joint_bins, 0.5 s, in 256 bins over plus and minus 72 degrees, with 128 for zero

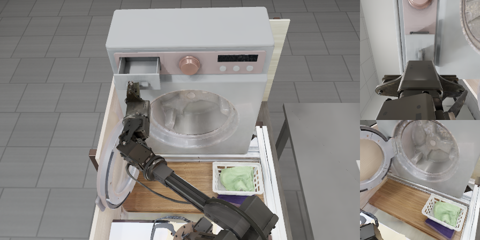R joints 50 -31 41 81 -49 15, 267 130 426, 100 3 -1, -1 0 -100, 7. Camera -201 -1 927, 60 5 -80, 3 -100 -4

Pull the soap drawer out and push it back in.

124 132 126 125 132 131 0
